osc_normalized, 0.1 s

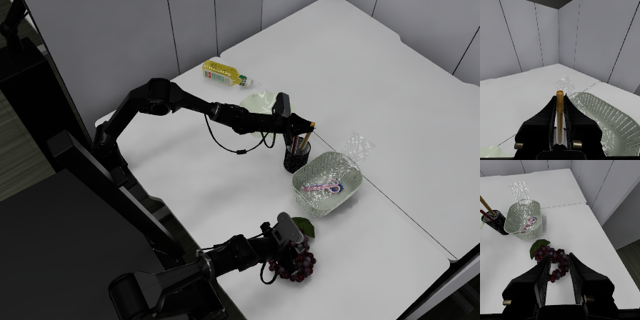R 264 -329 219, 76 -6 -65, -10 -100 -2, 31. L 544 -48 222, 83 -53 -17, -54 -84 -2, 13. Camera -105 -611 1259, 32 46 -83, 82 -57 0

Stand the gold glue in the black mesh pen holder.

[0.000, 0.000, 0.000, 0.000, 0.000, 0.000, 0.35, -0.001, -0.001, -0.056, 0.000, 0.000, 0.000, 1.00]
